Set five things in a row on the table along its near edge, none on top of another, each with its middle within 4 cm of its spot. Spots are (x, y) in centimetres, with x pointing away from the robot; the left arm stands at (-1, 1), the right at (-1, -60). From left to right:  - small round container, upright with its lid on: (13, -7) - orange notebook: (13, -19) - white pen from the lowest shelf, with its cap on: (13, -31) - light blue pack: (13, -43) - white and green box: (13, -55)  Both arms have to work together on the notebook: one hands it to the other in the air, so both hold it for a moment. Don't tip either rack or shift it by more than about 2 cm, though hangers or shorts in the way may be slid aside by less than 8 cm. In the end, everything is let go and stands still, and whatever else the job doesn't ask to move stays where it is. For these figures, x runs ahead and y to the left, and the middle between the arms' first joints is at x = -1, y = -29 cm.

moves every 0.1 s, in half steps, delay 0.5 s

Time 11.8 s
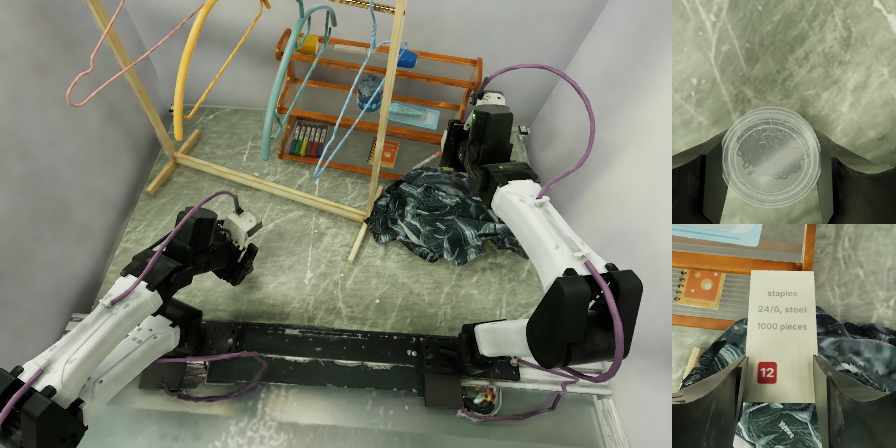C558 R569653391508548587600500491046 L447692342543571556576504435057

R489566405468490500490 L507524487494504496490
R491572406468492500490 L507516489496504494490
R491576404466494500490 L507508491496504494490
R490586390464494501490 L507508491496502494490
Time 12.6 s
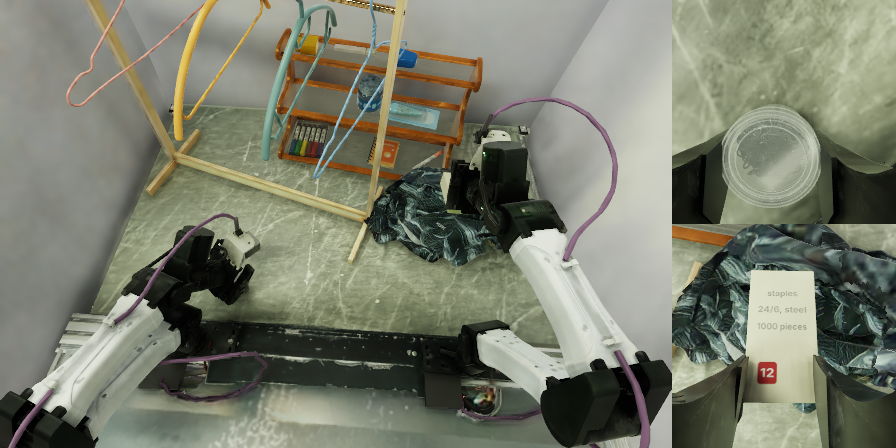C558 R567658365502560580600500498046 L445703335544575549572502431057

R500574410468500500490 L502506494
R502572410466502498490 L500506494
R503576406466504498490 L498506494
R502586392462502497490 L498504496
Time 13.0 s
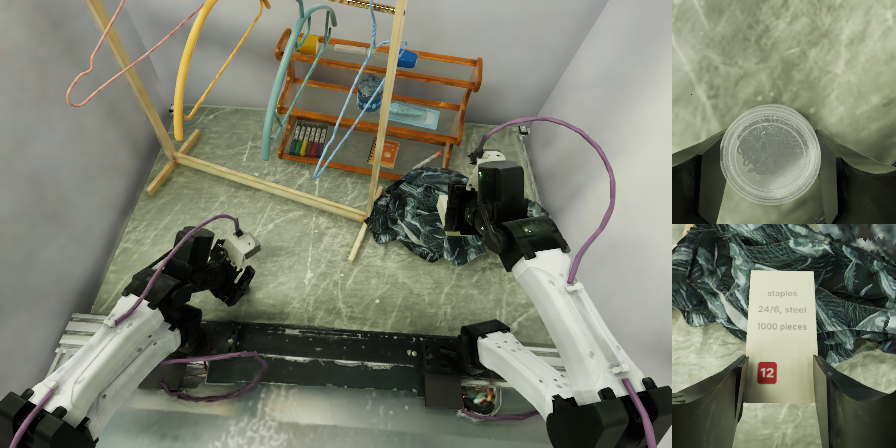C558 R565664355499566575600500501046 L445703335545575549572502430073

R508598387462504497490 L494476494
R512598391466506494490 L491446493
R516590409470508494490 L491432493
R517590423475508494490 L498410500504500500500
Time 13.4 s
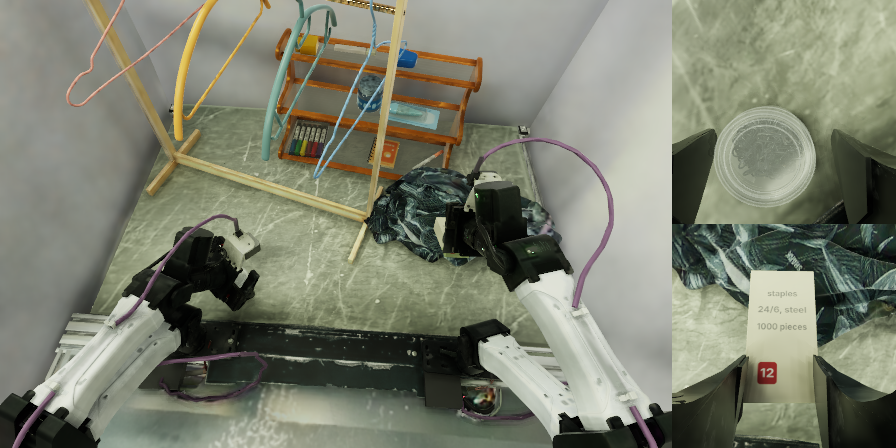C558 R564669345496571570600501504046 L446703334547574548571499430086

R517592435479508493490 L500408502504500498500
R518586443483508493490 L500422500
R517574455485508493490 L518438523506500494490
R520562467487508491490 L533460542509500489490
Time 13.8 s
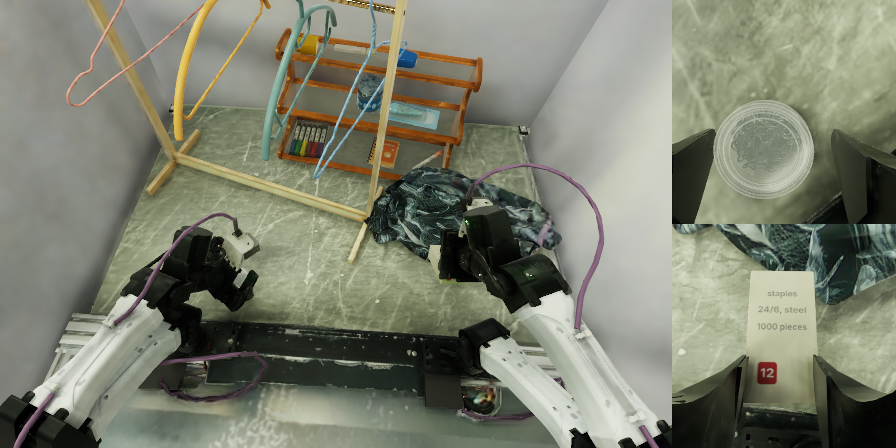C558 R562678333494578563600503506046 L445701334547575547572499430086

R520560473487508491490 L547466563515500483493
R518550477489508493490 L542462559519498483500
R515546483491506493490 L547458571525496478491
R513546485494506494490 L554460576526498476491
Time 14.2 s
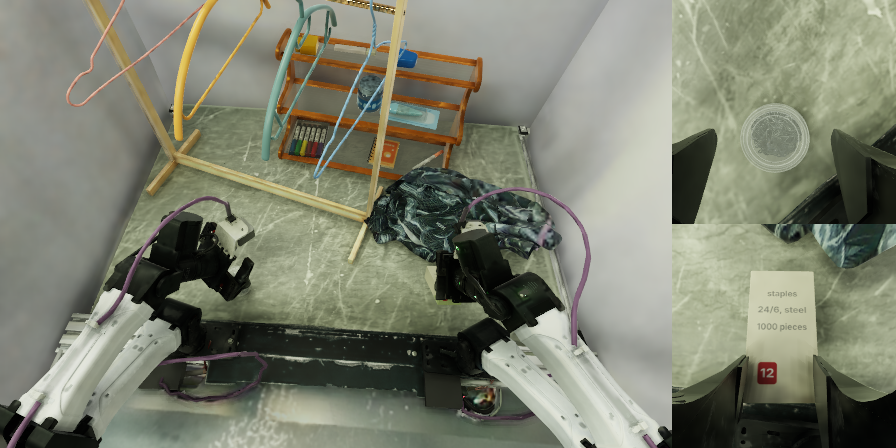C558 R562688326493580559600504506046 L446688336548572549571500430085

R513554483491504493490 L562462586528498474494
R515552479489504493490 L551472571521498478500
R514554475487504493490 L553468572522498476492
R514556475487504493490 L558460576526496474492
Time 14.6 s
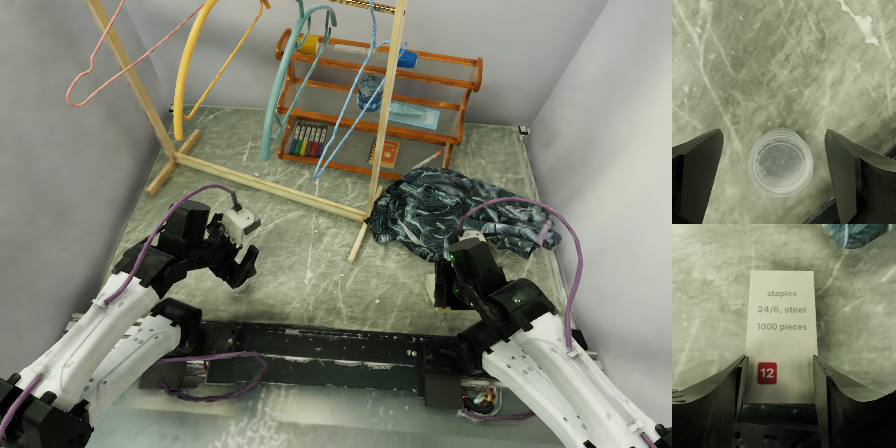C558 R563693324495582557600503504046 L450687341551570550571499430076

R516562473485504493490 L566456586532498472494
R516558473485504493490 L555462570526498476500
R518550471483502493490 L553458574526496476493
R518544469483502493490 L558454578528494476494
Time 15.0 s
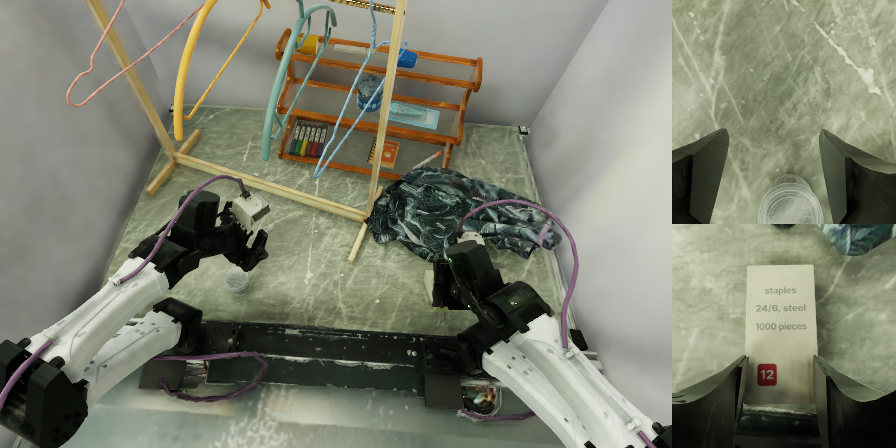C558 R562695326495580559600503504046 L457686351556562555571499429067

R518542467483502493490 L568456585528494474500
R516542467483502493490 L555456570525492478500
R516542467483500491540 L556446578527488478500
R516538467483500491540 L560438586531486478500
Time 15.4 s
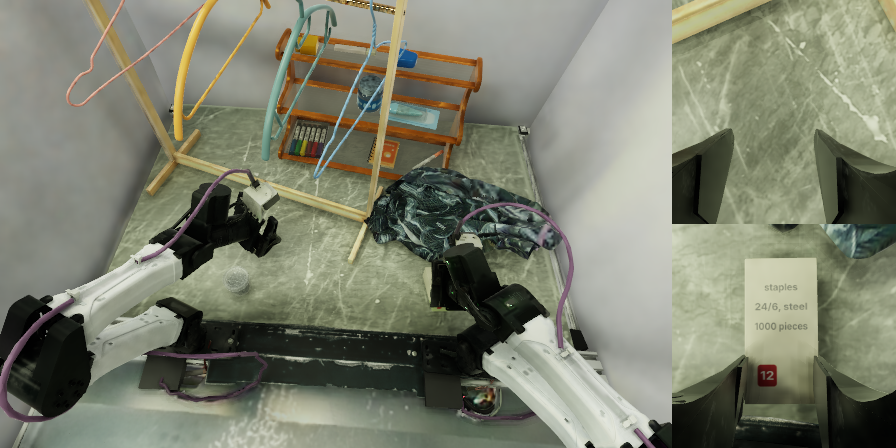C558 R562698326495580560600504503046 L464686360560553559571499429060

R514528473485502493534 L571440595529484478500
R505506488494502498500 L558440582527484480500
L558436582527482480500
R498496502 L564436584525480480500
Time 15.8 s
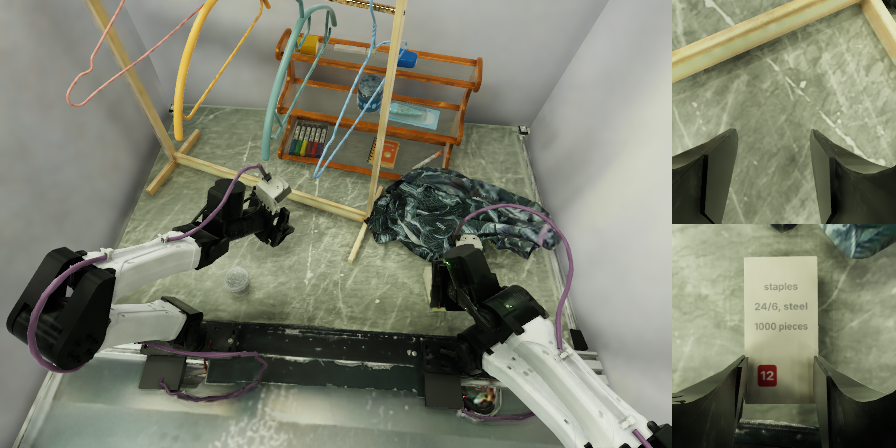C558 R562699326495580560600504503049 L471688368564547561570498429055

R498494504 L575446591523478480500
R496494504 L560452576519480483500
R496476506 L555454574519478483500
R497456510 L558450576519478483500
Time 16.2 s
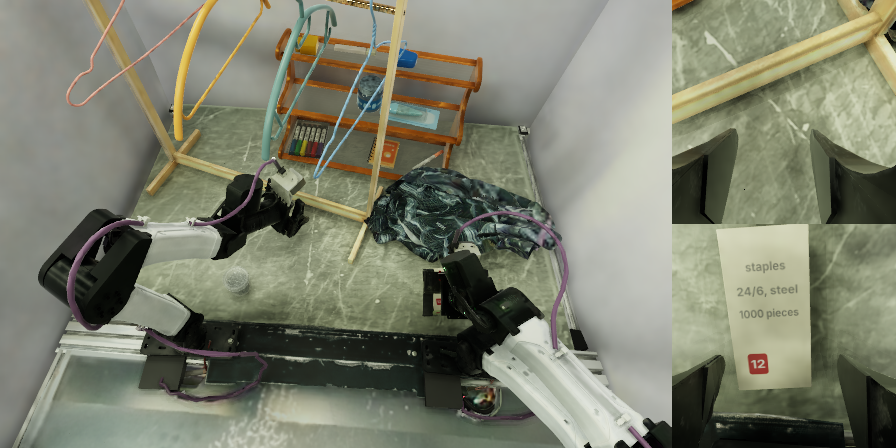C558 R564704322499584554600500502085 L479688376564541565571499430055

R497438514 L574452587519478483500
R497442516 L559456570515480483500
R499444514 L557458568515480483505
R501444508 L557460568515478483505
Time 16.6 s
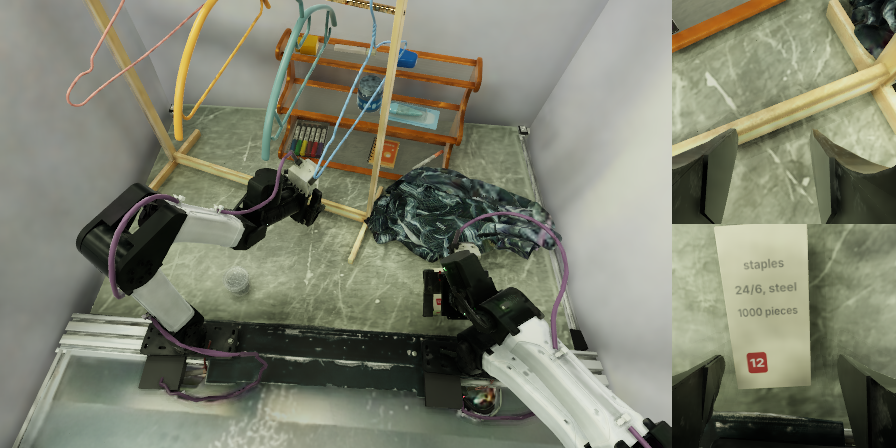C558 R565704322499584554600500502085 L489689385563536569574500433055

R501434510 L572460579515478483500
R501444510 L559462562513480485500
R502466506 L556468560511482485507
R502484500500494498500 L557472562511482485507
